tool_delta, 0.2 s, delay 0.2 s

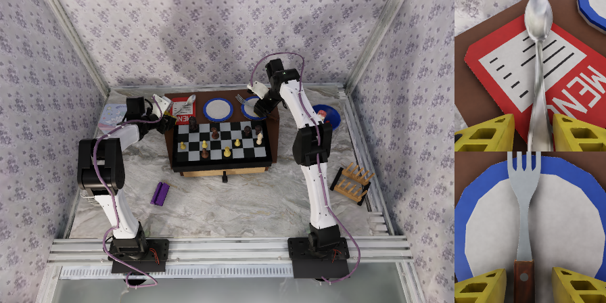R 130 863 699, -29 93 22, 60 0 80, 32. L -238 864 664, 50 57 65, 79 1 -61, 26. Camera 974, -1 86 50, 100 1 0

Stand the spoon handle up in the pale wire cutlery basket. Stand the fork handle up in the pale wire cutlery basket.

R500500500500500500468 L500500500500500500474
